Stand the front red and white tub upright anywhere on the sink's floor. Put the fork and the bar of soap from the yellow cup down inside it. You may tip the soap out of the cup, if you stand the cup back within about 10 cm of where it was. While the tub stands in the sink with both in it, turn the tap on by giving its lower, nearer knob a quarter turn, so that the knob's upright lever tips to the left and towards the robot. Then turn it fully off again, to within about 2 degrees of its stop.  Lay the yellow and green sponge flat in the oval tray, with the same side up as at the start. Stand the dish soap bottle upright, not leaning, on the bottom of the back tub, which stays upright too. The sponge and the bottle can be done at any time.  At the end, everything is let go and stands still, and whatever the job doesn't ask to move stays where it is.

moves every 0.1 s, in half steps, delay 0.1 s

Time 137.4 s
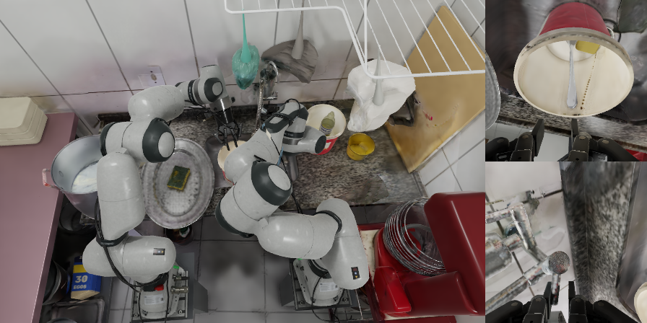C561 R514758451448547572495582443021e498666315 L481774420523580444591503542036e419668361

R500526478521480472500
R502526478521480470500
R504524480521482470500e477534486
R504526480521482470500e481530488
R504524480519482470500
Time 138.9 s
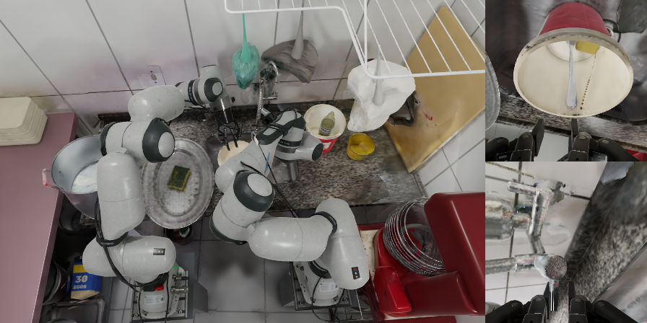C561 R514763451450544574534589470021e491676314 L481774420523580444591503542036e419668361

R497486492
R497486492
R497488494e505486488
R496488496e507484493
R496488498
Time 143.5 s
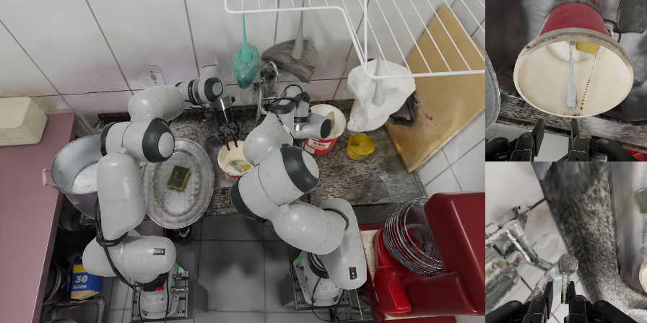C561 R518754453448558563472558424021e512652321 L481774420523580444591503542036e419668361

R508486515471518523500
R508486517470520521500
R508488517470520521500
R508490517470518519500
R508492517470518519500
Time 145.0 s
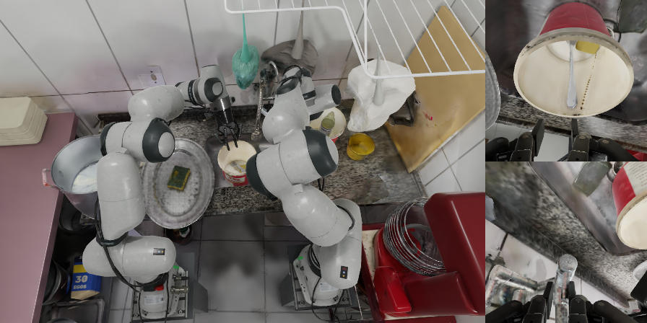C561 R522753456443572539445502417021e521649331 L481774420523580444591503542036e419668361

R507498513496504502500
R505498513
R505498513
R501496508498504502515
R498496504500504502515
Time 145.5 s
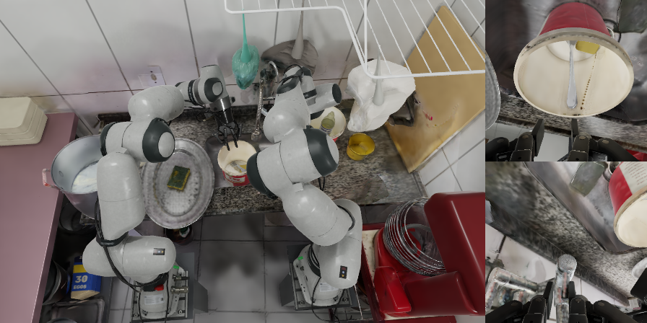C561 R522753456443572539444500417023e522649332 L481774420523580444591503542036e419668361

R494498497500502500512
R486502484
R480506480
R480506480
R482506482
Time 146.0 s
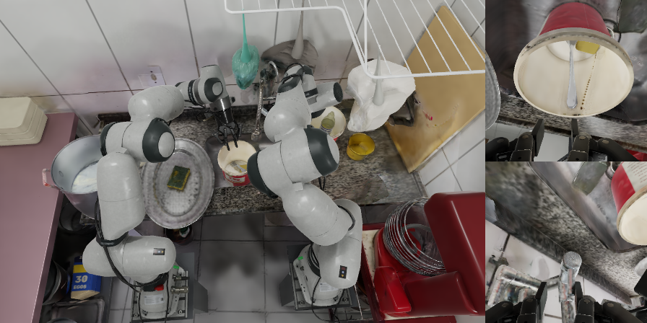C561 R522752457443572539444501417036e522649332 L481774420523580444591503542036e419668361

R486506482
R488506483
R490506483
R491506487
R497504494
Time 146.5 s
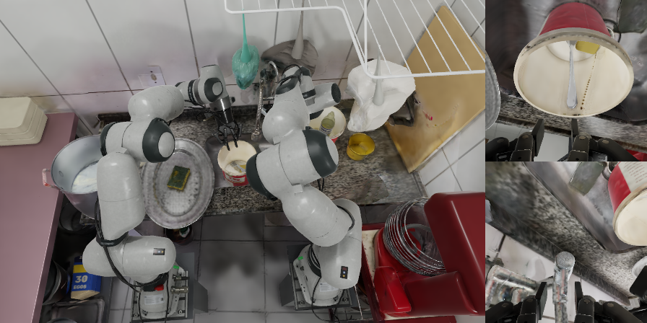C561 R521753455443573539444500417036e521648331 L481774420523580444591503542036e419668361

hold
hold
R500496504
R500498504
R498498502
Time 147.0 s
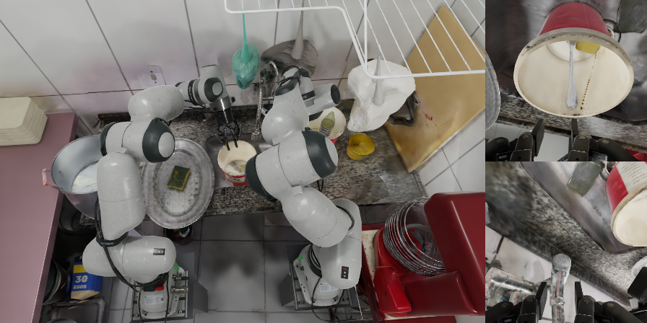C561 R521753455443573539443500418036e521648330 L481774420523580444591503542036e419668361

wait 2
R502494498
R507488495
R513478487
R516470480
R512464467
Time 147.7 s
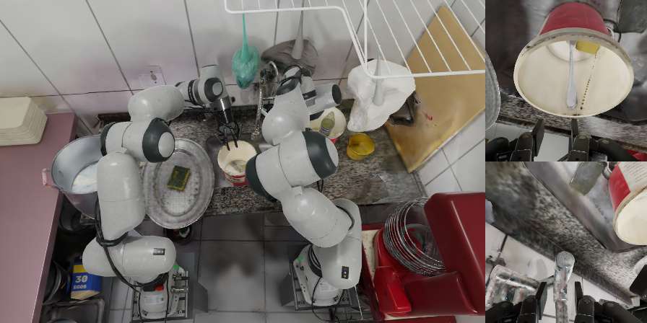C561 R523750455444572541442501419036e521647329 L481774420523580444591503542036e419668361

R505462456
R498472462
R495486469
R498498478
R502504484
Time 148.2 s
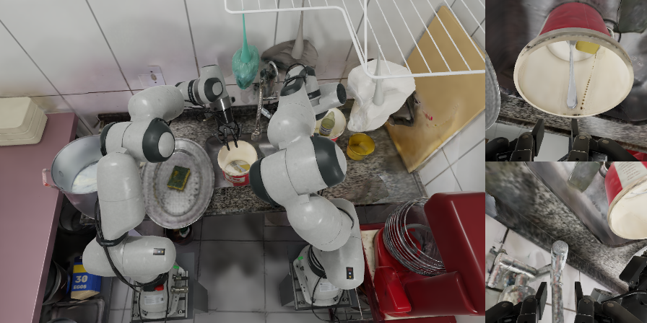C561 R523745451443571541443501418036e523644324 L481774420523580444591503542036e419668361

R503506486
R503504488
R501502490
R501500494
hold
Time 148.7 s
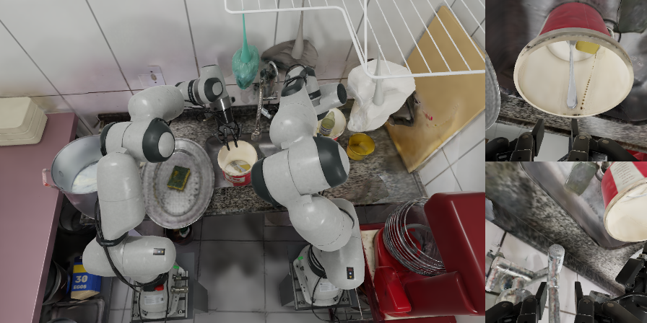C561 R523746450443572539443500418036e524643324 L481774420523580444591503542036e419668361

hold
hold
hold
hold
hold
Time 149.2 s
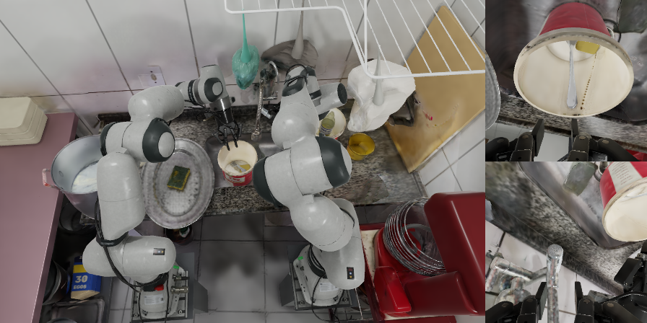C561 R523746449443572539443500418036e525643323 L481774420523580444591503542036e419668361

hold
hold
hold
hold
hold
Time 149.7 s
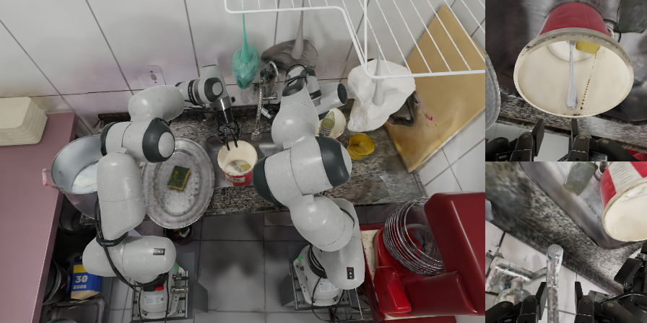C561 R523746449443572539443500418036e525643323 L481774420523580444591503542036e419668361

hold
hold
hold
hold
hold
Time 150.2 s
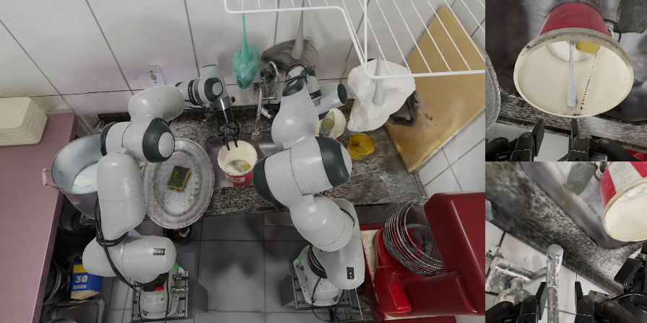C561 R523746449443572539443500418036e525643323 L481774420523580444591503542036e419668361

done
